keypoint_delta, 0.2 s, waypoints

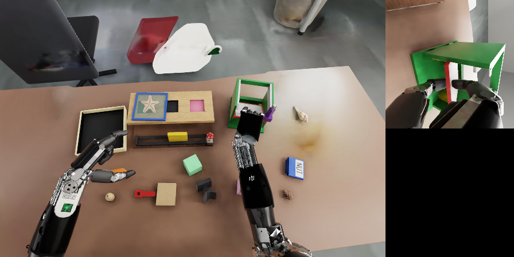R 182 602 364, 18 59 79, 17 -81 57, 5, tips 15 36 144, 1 62 141, -6 34 79, -21 38 75, -39 42 75. L -178 510 193, 87 32 38, -16 -54 83, 97, tips -46 -18 139, -36 102 134, -20 31 71, -5 35 68, 12 40 69. Camera 667, 0 89 46, 100 0 0

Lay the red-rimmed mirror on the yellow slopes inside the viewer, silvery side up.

R504509516500496503498505497t500499501i500500500 Lt500500500
